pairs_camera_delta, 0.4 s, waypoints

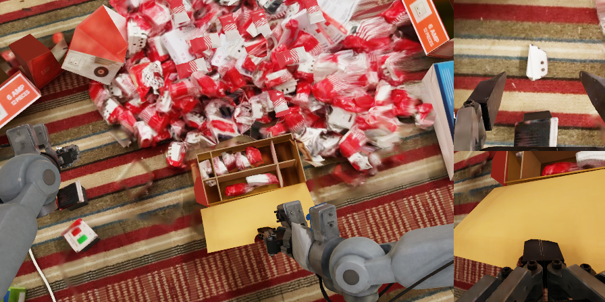R 59 164 1226, -54 -9 84, 83 -20 51, 0. L -362 10 1256, -13 -14 98, 94 -32 8, 70. Camera 1328, 0 -26 -97

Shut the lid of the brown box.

R: position x=-15 y=-66 z=-30 rotation rx=+0.3 ry=-0.3 rz=+0.1 | L: position x=+0 y=+0 z=+0 rotation rx=-0.1 ry=+0.0 rz=-0.1 grip=+1
